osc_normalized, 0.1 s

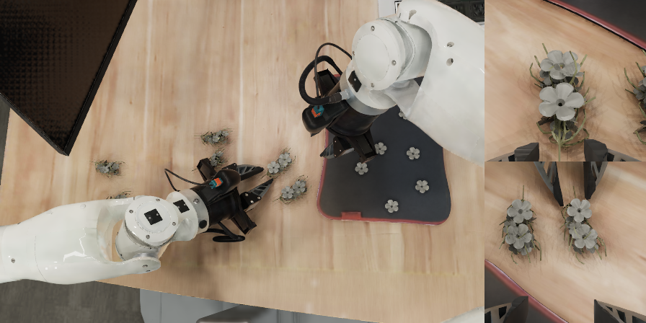R 331 -214 107, -17 39 -90, 91 42 1, 33. L 293 -100 13, 43 -64 -64, -82 -57 1, 23. Camera 120 -205 842, 24 16 -96, -1 -99 -17

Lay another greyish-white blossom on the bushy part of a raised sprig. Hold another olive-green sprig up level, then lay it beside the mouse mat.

[-0.022, -0.077, -0.026, 0.000, -0.010, 0.010, 0.14, -0.016, 0.028, 0.028, 0.000, -0.004, 0.001, 0.42]
